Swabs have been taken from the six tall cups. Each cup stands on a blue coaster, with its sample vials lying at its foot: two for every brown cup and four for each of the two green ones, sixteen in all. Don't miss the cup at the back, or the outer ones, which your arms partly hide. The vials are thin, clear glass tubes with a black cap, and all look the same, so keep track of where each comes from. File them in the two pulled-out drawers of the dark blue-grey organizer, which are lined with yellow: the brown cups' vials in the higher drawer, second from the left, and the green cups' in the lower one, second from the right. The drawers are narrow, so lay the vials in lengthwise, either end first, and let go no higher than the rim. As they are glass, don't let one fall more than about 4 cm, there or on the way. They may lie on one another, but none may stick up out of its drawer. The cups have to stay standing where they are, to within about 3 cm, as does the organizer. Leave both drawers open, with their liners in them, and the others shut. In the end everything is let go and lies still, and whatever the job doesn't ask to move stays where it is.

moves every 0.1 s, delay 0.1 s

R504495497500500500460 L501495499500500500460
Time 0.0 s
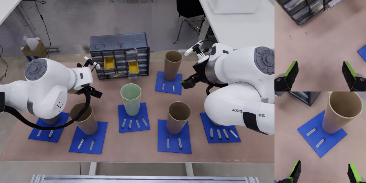C553 R555636374478580556579481558083e608543239 L444657373518588544587507451083e398542253

R509491493500500500460 L502491498500500500460
R525485481496507504460 L510482491500501501460
R536484471493514509460 L517478485500502501460
R542485465486528516464 L527474477500512507462
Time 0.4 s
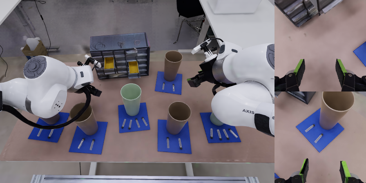C553 R561632369478581555584487552054e611546231 L447652370518588544586508449056e397543249

R541488465481540521475 L532473473499521513471
R537490470480545520485 L537472470498529518481
R533490473481545519500 L536473470498535520490
R530494474481546517500 L534477471497537519500
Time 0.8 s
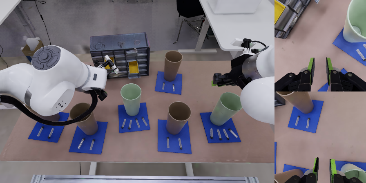C553 R578627356483588544597522494023e609554212 L461641359514591538559523422022e394544240

R530494476482547516500 L534478473497538518500
R529495476483549513500 L533480475496539517500
R528497476484549512500 L534483476495540516500
R527500475484550510500 L536487477494540515500
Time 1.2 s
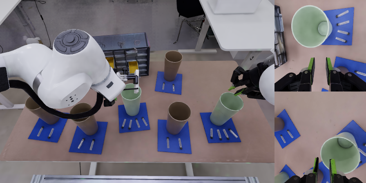C553 R591626345488595530559531426023e596558206 L476633346508596527498527404022e392544243

R527502475485550509500 L538489476494540514500
R526509475486551506500 L537500480493537511500
R524514474487551504500 L535509484493533509500
R519525475487552502500 L533526493493533508500
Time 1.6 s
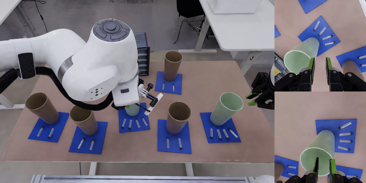C553 R603628334494599516484514402023e580561207 L491631337502599516441514421022e399543252

R516532477488552501500 L532535497493533507500
R509546480490552498500 L527545503494526505500
R503554482491551496500 L524547507496519503500
R497559487495530497500 L517543507498509501500
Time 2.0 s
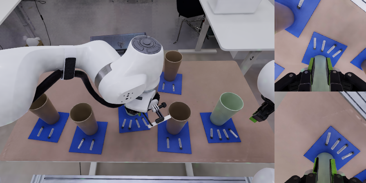C553 R609644325500600500418500442023e567563213 L503647336497600507412501452022e412544264

R495557493499510499500 L512539507
R497544498 L505527505
R498531500e501493510 L502519502
R498512502e497498507 L500507501
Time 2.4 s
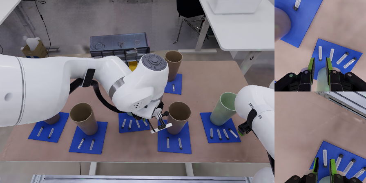C553 R608665321501600497409500458023e565562216 L507662337497600505410499457022e420547271

R500503501 L500502501
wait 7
L500503501
L500506501
L500507501
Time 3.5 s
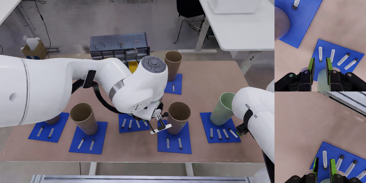C553 R607667321501600497409500458023e564562218 L507664338497600506410500457022e420547271

L500507500
L500506501
L500507501
L500508501
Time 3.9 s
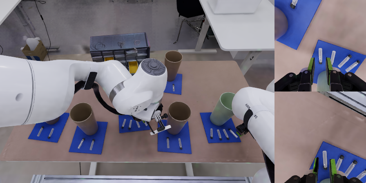C553 R607667321501600497409500458023e564562218 L507666338497600506410500457022e421548272

L500507501
L499506501
L499506501
L500508501
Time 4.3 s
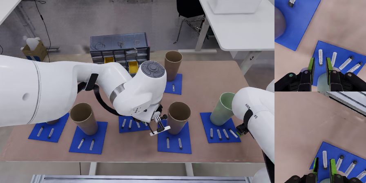C553 R607667321501600497409500458023e564562218 L507669338497600506410500456022e422548273

L500507501
L500507501
L499507501
L500507500
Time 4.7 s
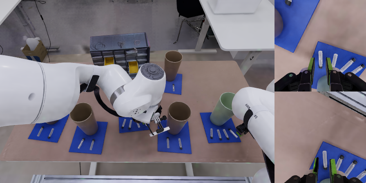C553 R607667321501600497409500458023e564562218 L507671339497600506410500457022e423549274

L500507501
L500507501
L500506501
L500507501
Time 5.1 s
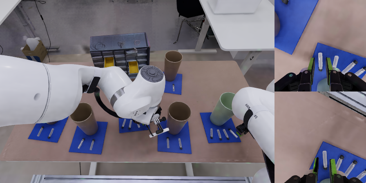C553 R607667321501600497409500458023e564562218 L507674339497600506410500457022e424549275

L500507501
L500507501
L500507500
L500507500
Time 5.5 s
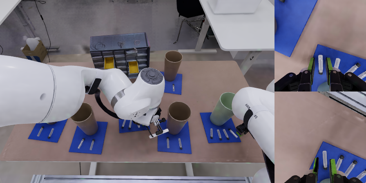C553 R607667321501600497409500458023e564562218 L507677339497600506410500457022e425550276

L500507501
L500500500
hold
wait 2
L500501500500500500478
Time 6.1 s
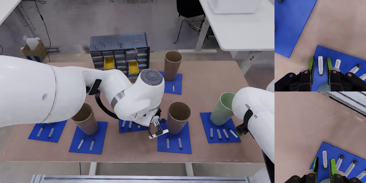C553 R607667321501600497409500458023e564562218 L507677339497600506410500457022e425550276

L499501501500500500478
R500502501 L499501501500500500481
R499503501 L500502500500500500491
R499507502 L500491499500500500492
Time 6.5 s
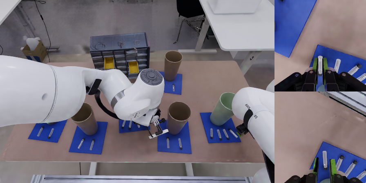C553 R607667321501600497409500458023e564562218 L506677339497600506410500456008e425550276

R498509504 L501480499500500500492
R498510505499501500500e496495513 L501457501500501500492
R498510505e495496513 L502444502
R499509505500502499500 L504437508500505500492
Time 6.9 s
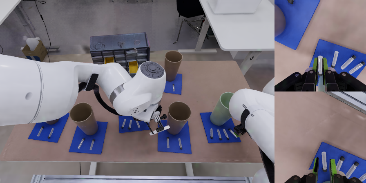C553 R607670322501600497409500459023e565560221 L507666340497600507410501457008e422548273

R499509504 L507438513500508501492
R499509502 L514445523499509501492
R499509501 L518452531499509501492
R500508501 L511469542500509500492
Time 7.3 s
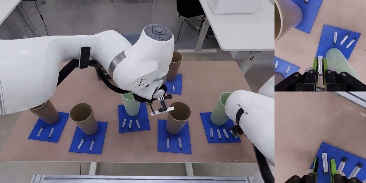C553 R606674323502600497408500460023e564559224 L511641347498600509405501468008e419547271

R500506501 L500482548500509501492
R500506501 L483491555500510501492
R500505501 L476495557500510501492
R500505501e494501507 L472502558500509500492
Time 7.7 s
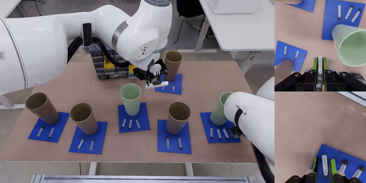C553 R606676323502600497408501460023e565558226 L508634369498600510402500481008e423551280

R500504501e493502506 L473506557500508500492
R500504501 L477511553500505499492
R500502501 L479513549
R500502501 L487514532
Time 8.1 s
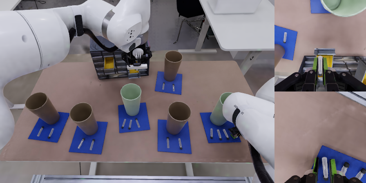C553 R606677323502600497408501460023e563558227 L496637392499599511401500490008e425555289

R500503501 L493513519
R500503501 L500506505
R500502501e495502503
R500501500e495502503 L501497500
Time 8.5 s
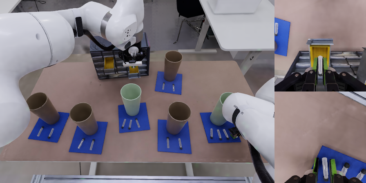C553 R606678323502600497408501460023e564558227 L493642400499599510401500490008e426559294

L501499499
hold
hold
hold
R499501500500500501477 L500508499
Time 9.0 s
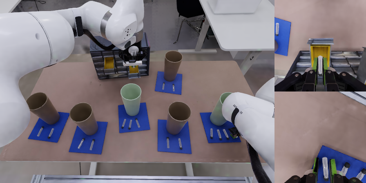C553 R606678323502600497408501460023e563558228 L493642400499599510400500490008e426559295

R500502500500500501477 L499516499
R500502499499500500479 L500522500
R499502499499500500490 L501523501
R498491498499500500492 L501516501
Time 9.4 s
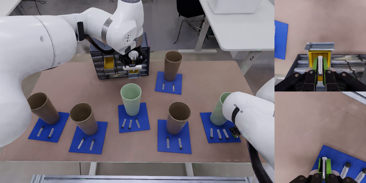C553 R607678324502600497408500460008e562559227 L493648399499600510400500490008e426559295

R497480498500500500492e488516483 L500511501
R494458495500486500492e488527462 L500504501501500500514
R490445490500473501492 L500502501501500500505
R483439486500461502492 L500500502500500500505
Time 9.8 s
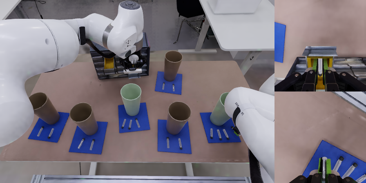C553 R604664322502600496419500442008e561565217 L493652399499599510400500490016e426560296

R480442485500452502492 L500499501
R473450492500449502492 L500493501
R469456499500449502492 L501488500
R467468511500450502492 L500479500
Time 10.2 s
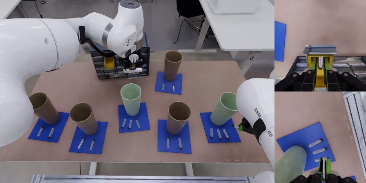C553 R594645318502600498472498404008e569570203 L493650399499599510400500490012e426559295

R466475517499450501492 L499474499
R467484523499449501492 L498474489
R467487526500449501492 L497477478
R469490526500450502492 L494479458500501500508
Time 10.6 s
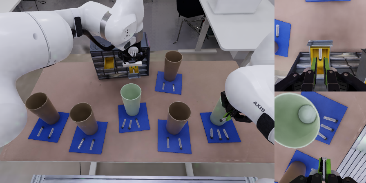C553 R579637325501600498549497413008e584560207 L493640397499600510400500491012e424557292

R470492527500449501492 L491480446500503500508
R471494528501449501492 L490483437500505501506
R471495528501449501492 L490485439500506500500
R472496527500450501492 L491488439500507500500
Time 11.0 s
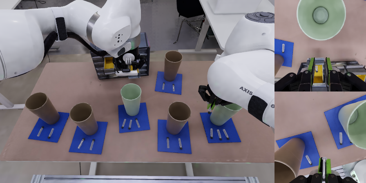C553 R566635336501600499596499473008e593549222 L490632375499600509400500496021e415547276

R472496527500450501492 L491489438499507499500
R472497529500449501492 L492497437499507499500
R472497528501449501492 L493504439499507500500
R472497529501449501492 L496521450500507500500
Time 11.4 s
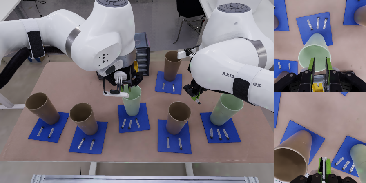C553 R553635347501600499587500549008e597544238 L487628348500600508400500507021e404543259

R473498529500449500492e503496542 L499533460500506499500
R472499530500450500492 L503552475499505499500
R471499530501450500492 L506559485499505499500
R471499531501449501492 L507559496
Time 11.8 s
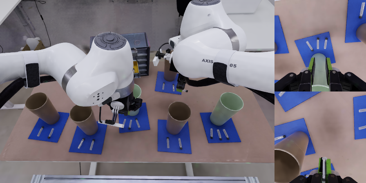C553 R540635358501600500526500596008e597542256 L486644333501600507401500516021e400543252

R470499531501449500492 L506555502
R468500534500449500492 L504538504
R467500534500449499492 L502526503
R465500535501449499492 L501510502
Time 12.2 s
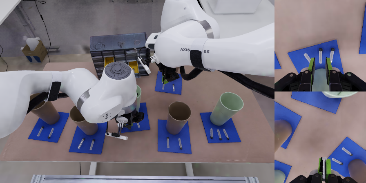C553 R526637370500600500450500586008e592545272 L488665333501600506402500518021e407543260

R462500537501449500492 L500503501
R459501540501449499492
R456501544500450499492
R456502543500461499492
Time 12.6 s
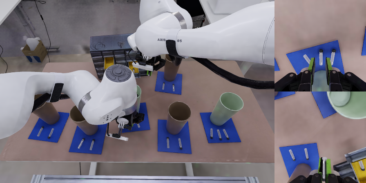C553 R509639385500600501403499525008e584554291 L488666333502600506402500518021e408543261

R460502541500471499492
R473502530501485499492
R482502519
R495498510
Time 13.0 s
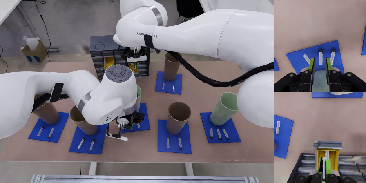C553 R494643398499600501401499489008e574570307 L488666333501600506402500518021e408543261

R501496505
R503496502
R503497502
R502497502
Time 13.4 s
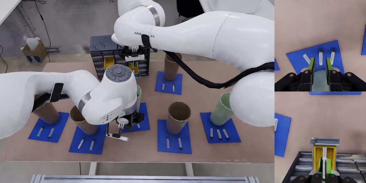C553 R493643400499600501401500489008e573572309 L488666333501600506402500518021e408543261

R502496502
R501497501
hold
hold
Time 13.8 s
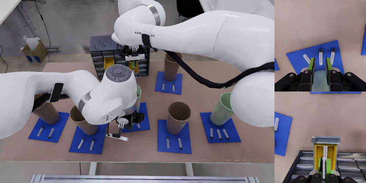C553 R493642400500600501401500490008e573572309 L488666333501600506402500518021e408543261

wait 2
R499507501 L500514501
R498515501 L501528502
R498522501 L503531503
R499523501 L503522503
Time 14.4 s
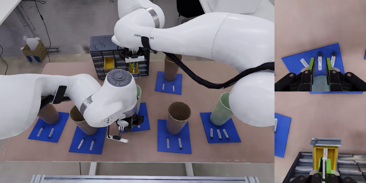C553 R493646400500600501401500490008e573573309 L488673333501600506402500517021e410544263

R500515501 L501508502
R500510501 L500506501
R500504501500501500514 L501505501500500500479
R500503500500501500505 L501503501500500500479
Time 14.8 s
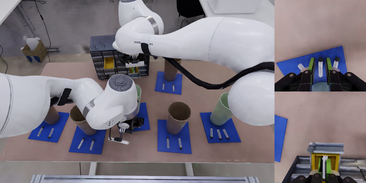C553 R493652400500600501400500490008e573573310 L488677334501600506402500518019e413545266

R499501500500500500505 L502501501501500500482
R500499500 L501501500500500500492
R500493501 L500495500500500500492
R500487501 L499489499500500499492
